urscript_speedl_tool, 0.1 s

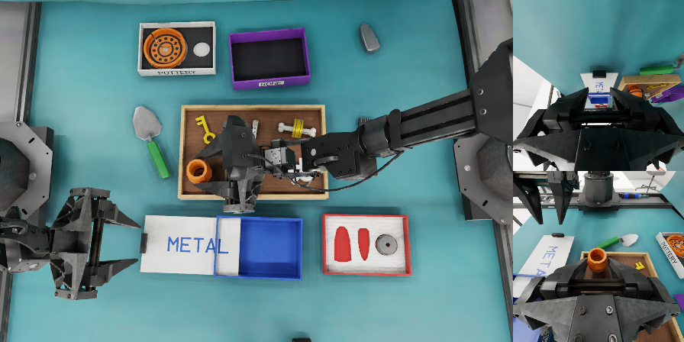R -102 621 124, -91 42 -3, -3 2 100, 41. L -206 587 1, 50 87 -3, 4 1 100, 47. Camera 673, 0 98 20, 100 0 0

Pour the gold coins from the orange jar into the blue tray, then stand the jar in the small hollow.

speedl(in_tool([0.000, 0.000, 0.000, 0.00, 0.00, 0.00]), a=5) # right
rq_move(255) # right
speedl(in_tool([0.000, 0.000, 0.000, 0.00, 0.00, 0.00]), a=5) # left
rq_move(65) # left
